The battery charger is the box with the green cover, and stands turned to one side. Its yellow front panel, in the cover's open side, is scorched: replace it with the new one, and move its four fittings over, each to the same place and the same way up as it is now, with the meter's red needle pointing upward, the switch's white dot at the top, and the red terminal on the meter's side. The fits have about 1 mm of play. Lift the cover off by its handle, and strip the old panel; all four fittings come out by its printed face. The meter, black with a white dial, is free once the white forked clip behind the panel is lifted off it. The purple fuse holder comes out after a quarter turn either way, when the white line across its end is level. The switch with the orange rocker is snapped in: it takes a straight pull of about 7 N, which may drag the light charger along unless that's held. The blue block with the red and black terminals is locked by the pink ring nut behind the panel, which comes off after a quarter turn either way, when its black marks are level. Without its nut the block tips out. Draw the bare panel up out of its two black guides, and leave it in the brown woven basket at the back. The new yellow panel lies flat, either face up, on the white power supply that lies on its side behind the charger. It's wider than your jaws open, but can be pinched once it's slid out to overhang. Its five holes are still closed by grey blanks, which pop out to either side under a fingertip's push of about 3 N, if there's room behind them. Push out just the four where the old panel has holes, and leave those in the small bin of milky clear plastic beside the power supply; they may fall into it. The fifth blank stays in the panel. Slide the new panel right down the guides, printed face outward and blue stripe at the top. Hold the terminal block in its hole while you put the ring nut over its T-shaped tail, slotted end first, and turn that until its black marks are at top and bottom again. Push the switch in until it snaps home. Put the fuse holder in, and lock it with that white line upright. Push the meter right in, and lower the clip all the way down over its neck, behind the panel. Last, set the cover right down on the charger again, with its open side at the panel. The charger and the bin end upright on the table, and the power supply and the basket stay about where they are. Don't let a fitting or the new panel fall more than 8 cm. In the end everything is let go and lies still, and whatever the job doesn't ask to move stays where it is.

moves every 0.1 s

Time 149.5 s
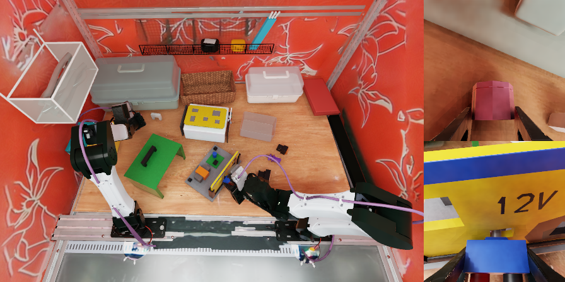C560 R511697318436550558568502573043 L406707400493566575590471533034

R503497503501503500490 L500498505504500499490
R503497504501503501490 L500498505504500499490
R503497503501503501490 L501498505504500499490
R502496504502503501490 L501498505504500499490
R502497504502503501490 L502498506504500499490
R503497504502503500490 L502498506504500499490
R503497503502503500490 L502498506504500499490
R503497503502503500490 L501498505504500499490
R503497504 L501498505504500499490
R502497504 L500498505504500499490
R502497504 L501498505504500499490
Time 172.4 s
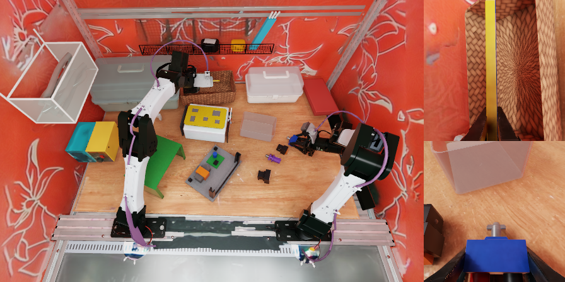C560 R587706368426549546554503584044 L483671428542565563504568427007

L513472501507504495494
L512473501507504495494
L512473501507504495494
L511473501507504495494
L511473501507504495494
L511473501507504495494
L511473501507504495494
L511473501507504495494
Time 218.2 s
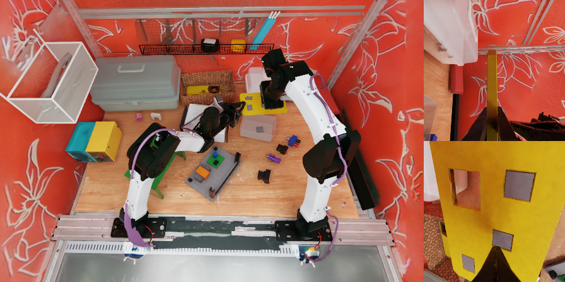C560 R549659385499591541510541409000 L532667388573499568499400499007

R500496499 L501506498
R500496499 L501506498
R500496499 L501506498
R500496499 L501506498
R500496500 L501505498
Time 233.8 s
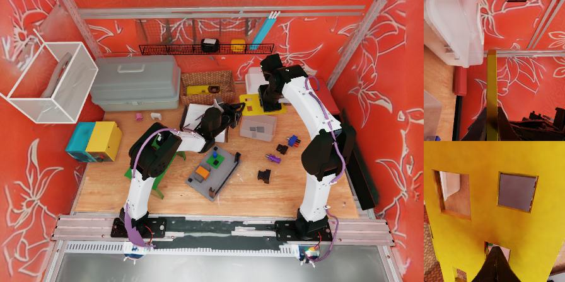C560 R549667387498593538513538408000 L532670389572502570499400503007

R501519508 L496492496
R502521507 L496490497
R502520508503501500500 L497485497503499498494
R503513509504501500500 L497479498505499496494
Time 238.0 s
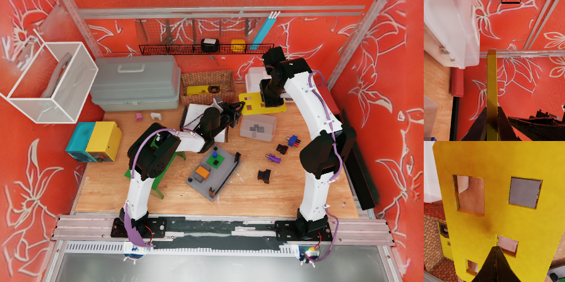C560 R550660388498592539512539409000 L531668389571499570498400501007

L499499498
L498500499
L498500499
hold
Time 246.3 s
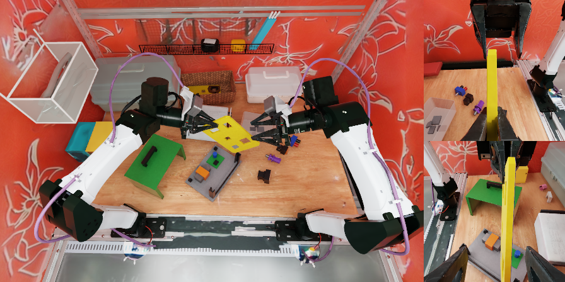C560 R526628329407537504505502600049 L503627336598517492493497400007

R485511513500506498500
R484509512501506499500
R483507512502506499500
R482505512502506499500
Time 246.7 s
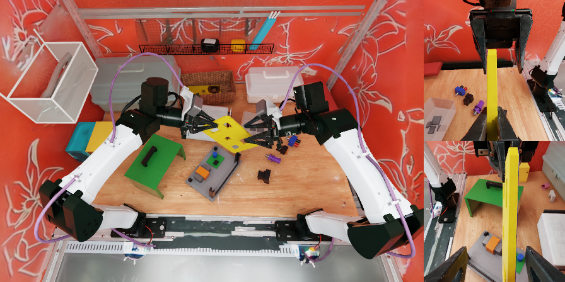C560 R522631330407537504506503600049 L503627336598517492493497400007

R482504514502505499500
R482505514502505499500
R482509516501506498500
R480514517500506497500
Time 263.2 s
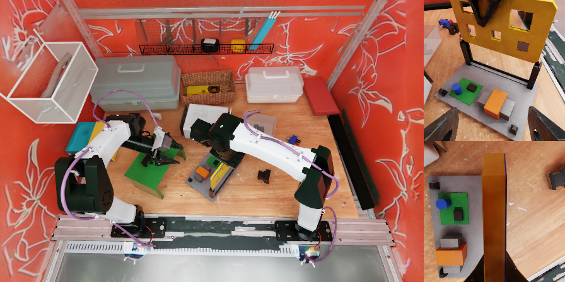C560 R513672329516596524581500441007 L470668332591540488487501401055

R498503500 L501500497497499498500
R499504499 L501499497497499498500
R499507499 L501500497497499498500
R500507499 L501499497498500498500
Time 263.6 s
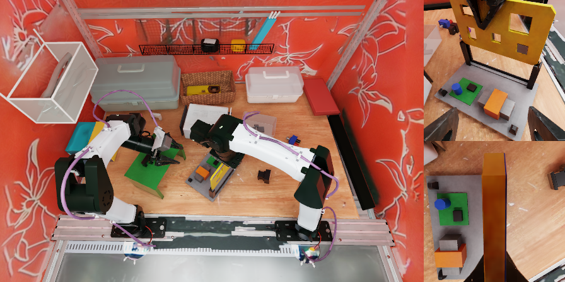C560 R513673329517596523581500441007 L470668332591540488487501401055

R499507499 L501499497498500498500
R500507499 L501500497497499498500
R500505498 L501500497497499498500
R500504498 L501500497497499498500
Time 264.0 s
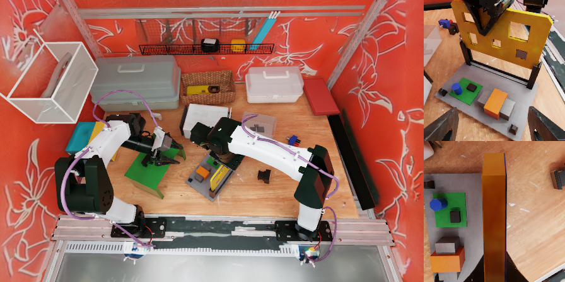C560 R513677329517596523581500441007 L470668332591540488487501401055

L501499497498500498500
R501498499 L501500497498500498500
R501496499 L501500497497499498500
R501495499 L501500497497499498500
R501495499 L501499497497499498500
R501495499 L501500497498500498500
R501495499 L501500497498500498500
R501495499 L501500497497499498500
R501495499 L501500497497499498500
R501495499 L501500497497499498500
R501495499 L501500497498500498500
R501495499 L501500497497500498500
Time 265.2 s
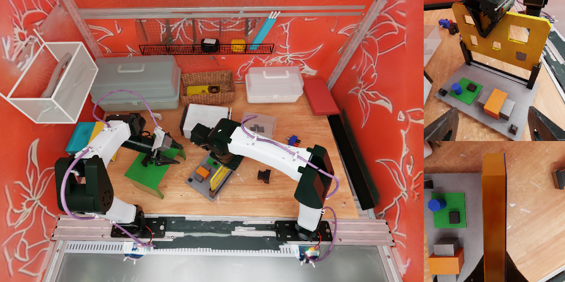C560 R513677329517596523581500441007 L470668332591540488487501401055

R501496499 L501499497497499498500
R500497499 L501499497497499498500
R500499499 L501500497497499498500
L501500497498500498500
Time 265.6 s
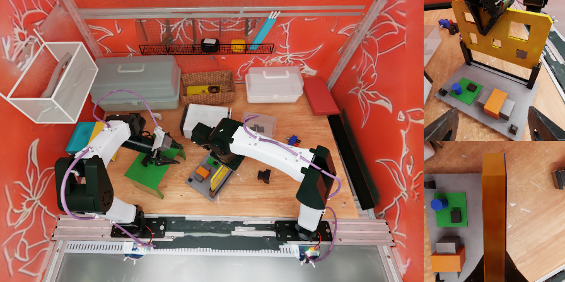C560 R513676329516596524581501441007 L470668332591540488487501401055

L501500497498500498500
R500507499499499499508 L501500497497499498500
R499514500 L501500497497499498500
R499521500 L501499497497499498500
R498524500 L501500497498500498500
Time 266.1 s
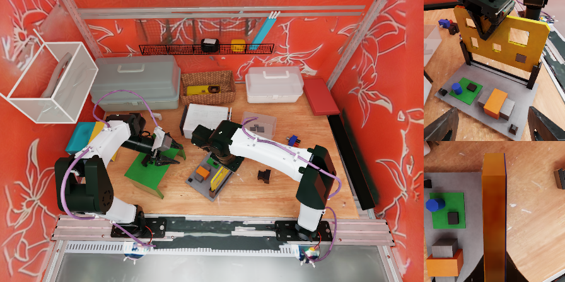C560 R513680329516596523581501441007 L470668332591540488487501401055

R498525501 L501500497498500498500
R498524501 L501499497497499498500
R498521501 L501499497497499498500
R498519501 L501500497497499498500
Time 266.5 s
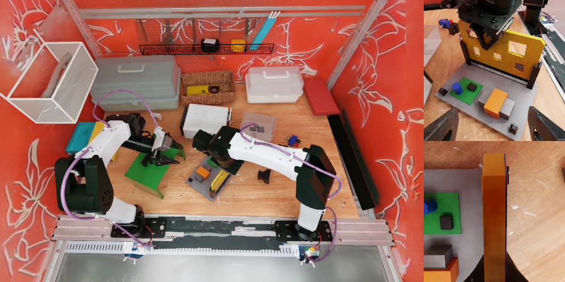C560 R513686329516596523581501441007 L470668332591540488487501401055

R498517501 L501500497498500498500
R498517501 L501500497498500498500
R498513501 L501500497497499498500
R498510501 L501500497497499498500
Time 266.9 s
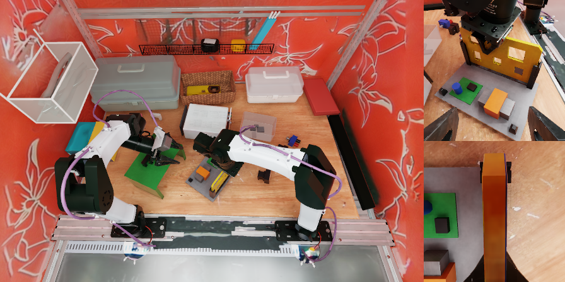C560 R513689329516596523581501441007 L470668332591540488487501401055

R498507501 L501500497497499498500
R498506501 L501500497498500498500
R498506501 L501500497498500498500
R498506501 L501500497497499498500
R498506501 L501500497497499498500
R498506501 L501500497497499498500
R498506501 L501499497498500498500
R498506501 L501500497498500498500
R498506501 L501500497497499498500
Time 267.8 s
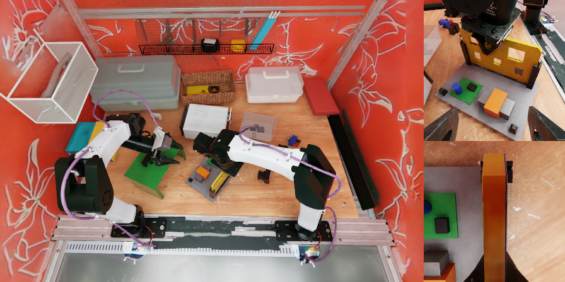C560 R513690329516596523581501442007 L470668332591540488487501401055

R498505501 L501500497497499498500
R498503501 L501500497497499498500
R499503500 L501500497498500498500
R499502500 L501500497498500498500
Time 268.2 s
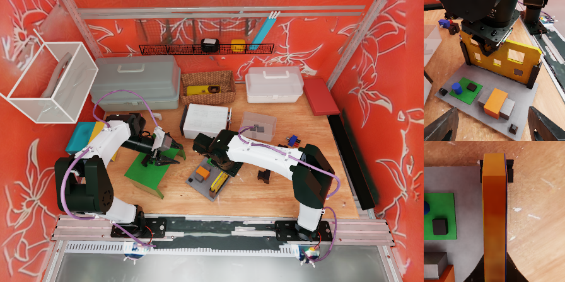C560 R513691329517596523581500442007 L470668332591540488487501401055

R499502500 L501500497497499498500
L501500497497499498500
L501500497497499498500
L501500497498500498500
L501500497498500498500
L501499497497499498500
L501500497497499498500
L501500497497499498500
R500501500499500500540 L501500497498500498500
R500501500499500500540 L501500497498500498500
R500501500500500500540 L501499497498499498500
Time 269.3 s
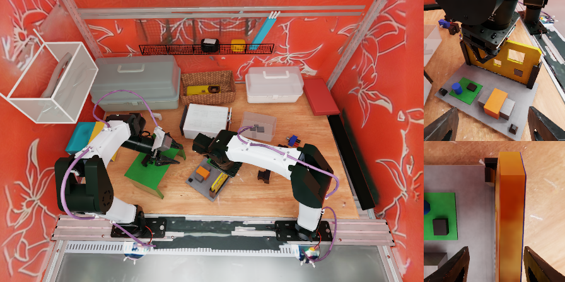C560 R513691329516596523582500443048 L470668332591540488487501401055

R500499499500501501524 L501500497497499498500
R500498499500501501518 L501500497497499498500
R501498499500501500506 L501500497498500498500
R502498499 L501500497498500498500
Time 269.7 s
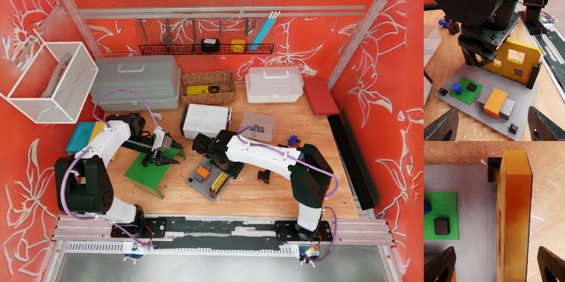C560 R512691330516596523582500443069 L470668332591540488487501401055

R502498499 L501499497498499498500
R502498499 L501500497497499498500
R499485496 L491500509496490499500
R497473493 L481500521496480501500
R495459490 L467500539494466503500
R493450489 L458499550495457505500
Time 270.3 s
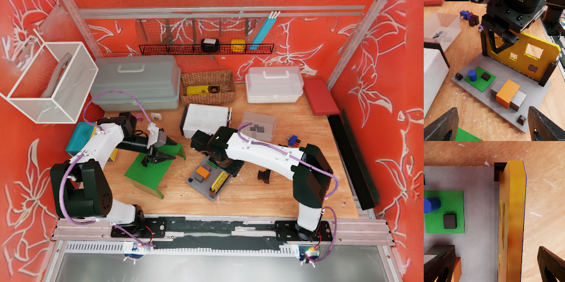C560 R511685330515596524582501443069 L463668338591541506508498400055

R496447487 L453499558494452507500
R501446486499502499500 L450502564493449508500
R524457499503492499500 L447505568491447509500
R546467512509482500500 L443505572492445509500
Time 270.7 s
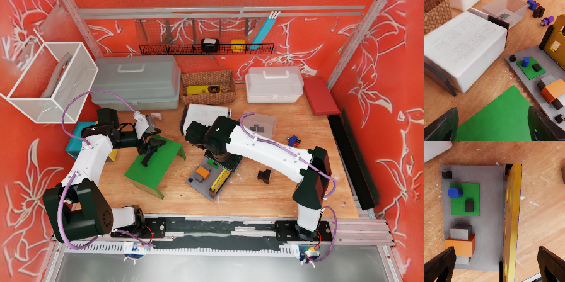C560 R510672328512596526585503447069 L449668353577549542551493414055

R564480520515472500500 L440504573493443509500
R570480531522467503500 L436502573495441510500
R564481540526461506500 L434501573496439510500
R556484546528456507500 L432500574496439511500
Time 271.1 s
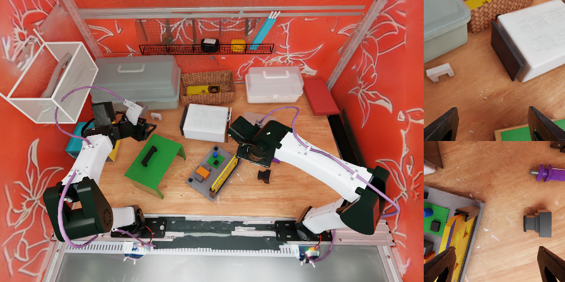C560 R536670333503592539595509471069 L433671370543562566587492451055

R549486548528456506500 L431495577497439512500
R539486544527455506500 L428488578499439513500
R529484540526455506500 L428500572502440514500
R524484537525455506500 L431516564503441514500
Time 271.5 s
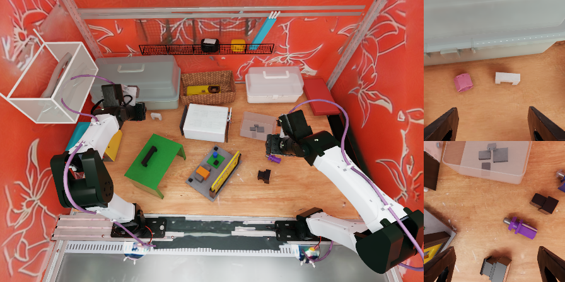C560 R557671344485584552599516503069 L417675390500571571600501500055

R523483535526455506500 L447538542504455511500
R523482533526454506500 L462548526506469509500
R525481533528453506500 L475537515509481507500
R527483534528451506500 L483529512511488506500
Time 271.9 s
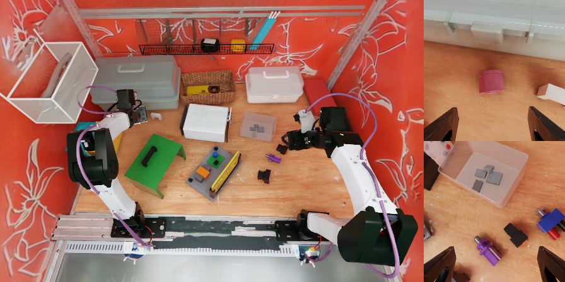C560 R573673352465576555592518534069 L408693395477574563596507526055

R527482534528450506500 L489511513511492505500
R526476535529449506500 L491498513511494505500
R524490530531454507500 L492490512510494504500
R524509523531460509500 L493489510508495504500
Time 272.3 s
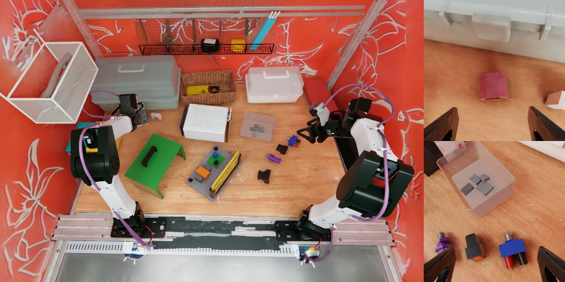C560 R588677364441565548571513569069 L407696396475571566596507528055

R511532509524471509500 L494492507507495504500
R500541504520481507500 L494493506506496504500
R491532503517488505500 L494493506506496504500
R489526504514493504500 L494494505505496504500
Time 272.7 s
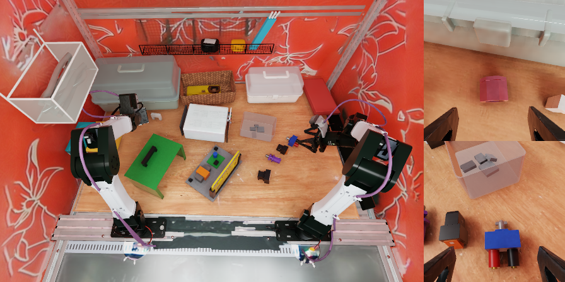C560 R592694363430558542557509582069 L407696397475570567595507529055

R492511508512496504500 L495494504505496504500
R493499509510498504500 L495495504505496504500
R494489508509498505500 L495495504505496504500
R493487506507499506500 L495494504505496504500
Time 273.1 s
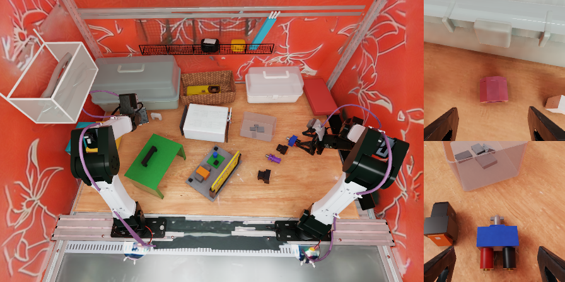C560 R592698364430557544555503583069 L407696397475570567595507529055

R492487504506499507500 L495495504505496504500
R491488504505499507500 L495495504505496504500
R491488503505499507500 L495495504505496504500
R491488503504499507500 L495495504504496504500
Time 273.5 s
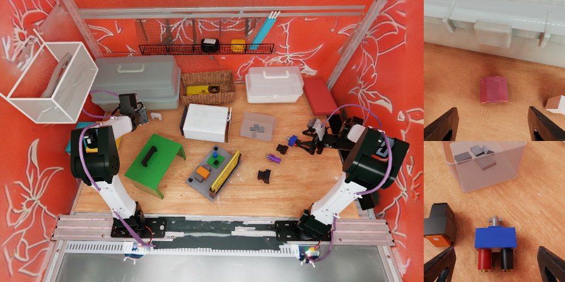C560 R592698365430556545555502583069 L407696397474570567595507529055

R491488502504499507500 L495495504504496504500
R491489502504499507500 L495495504504496503500
R491489502504499507500 L495495504504497503500
R491489502504499507500 L496496504504497502500
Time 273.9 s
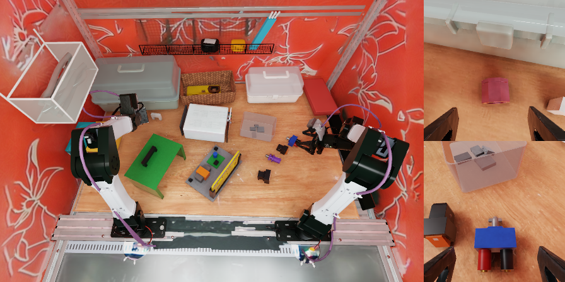C560 R592698365430556545555502583069 L407696397473569567595508530055

R491489502504499507500 L496496504504497502500
R491489502504499507500 L496496503504497502500
R492490502503499506500 L496496503503497502500
R494491501502499505500 L496497503503497502500
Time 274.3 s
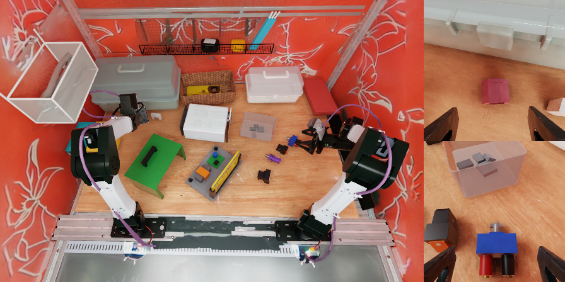C560 R591697365428553546555502584069 L407696397473569567595508530055

R496493501502500503500 L496496503503497503500
R497495501 L496496503503497503500
R498495500 L496496503503497503500
R498495501 L496496503503498502500
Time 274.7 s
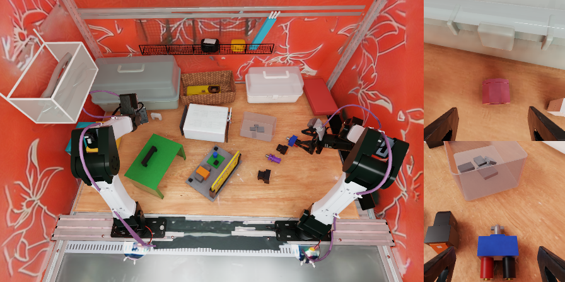C560 R591696365428552546555502584069 L407695397472569567595508531055

R498495501 L497496503503498502500
R498495501 L497497503503498502500
R498495501 L497497503503498502500
R498495500 L497497502503498502500
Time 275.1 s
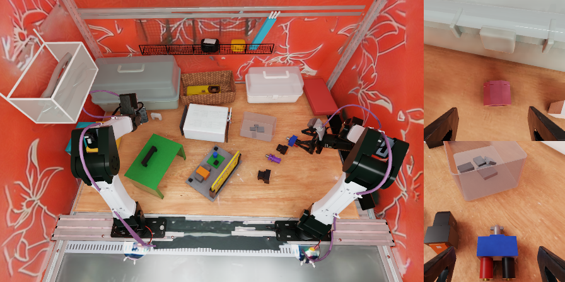C560 R591696365428551546555502584069 L406695398472568567595508531055

R498495500 L498498502502498501500
R498495500 L498498502
R498495501 L498498502
R498495501 L498498502
R499495501 L498498502
R499495500 L498498502
R499495500 L498498502
R499496500 L499498502
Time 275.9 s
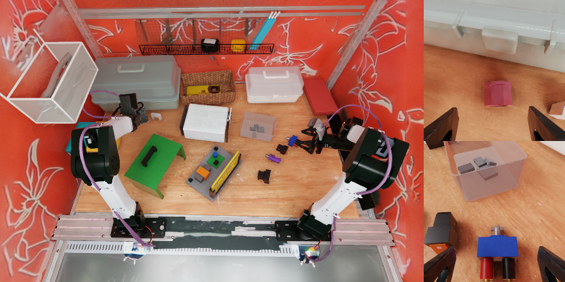C560 R591696365427551546555502584069 L406695398471568567594508532055

R499496500 L499498502
R499496500 L499499502
R499496500
R499496500
R495502503500500502500 L500503508502500501500
